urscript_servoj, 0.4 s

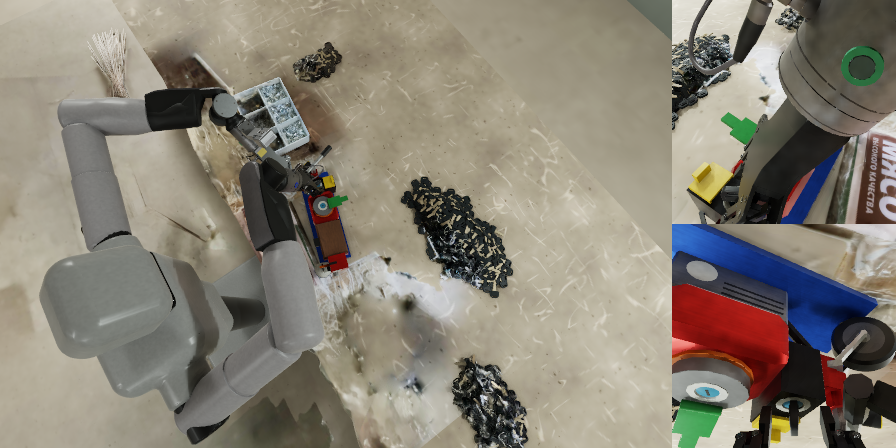R joints 117 -3 -110 -75 -2 -17 67, 491 116 141, 49 5 -87, -9 100 0, 37. L joints -109 74 114 -102 -68 16 -51, 435 157 145, 21 -79 -58, -96 -26 0, 0. Camera 336 -203 1046, 15 20 -97, 83 -56 1
servoj([2.0374, -0.0509, -1.9201, -1.3093, -0.0348, -0.2892, 1.1739]) # right
rq_move(121) # right
servoj([-1.9003, 1.2850, 1.9904, -1.7884, -1.1902, 0.2855, -0.8853]) # left
rq_move(255) # left

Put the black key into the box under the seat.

servoj([2.0604, 0.0268, -1.9230, -1.4035, -0.1554, -0.3761, 1.0511]) # right
rq_move(117) # right
servoj([-1.8974, 1.2803, 1.9910, -1.7921, -1.1912, 0.2824, -0.8801]) # left
